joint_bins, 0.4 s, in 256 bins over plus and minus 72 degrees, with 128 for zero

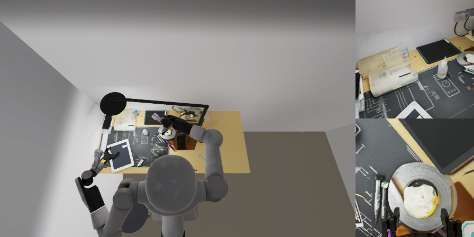R joints 77 5 -95 -65 123 68 -43, 435 51 66, 6 7 -100, 73 -68 0, 69. L joints 52 25 -58 -118 -24 24 -60, 258 436 174, 75 -31 -58, -40 -92 -2, 69. Camera 79 -25 1312, 35 -2 -94, -2 -100 1

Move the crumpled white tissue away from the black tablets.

132 128 121 128 130 124 134 255 128 128 128 128 128 128 128 255
